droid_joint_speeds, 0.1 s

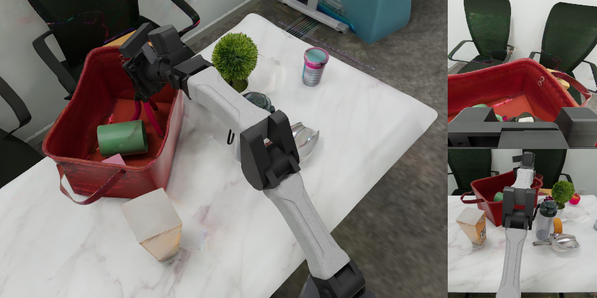R joints -28 147 141 -25 -16 -14, 614 -283 145, 86 -14 -48, -12 -99 8, 36. Camera 110 318 912, 24 -53 -81, -91 -42 0

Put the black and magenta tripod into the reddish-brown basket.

[0.00, -0.01, -0.02, 0.02, 0.00, 0.00, 1.00]
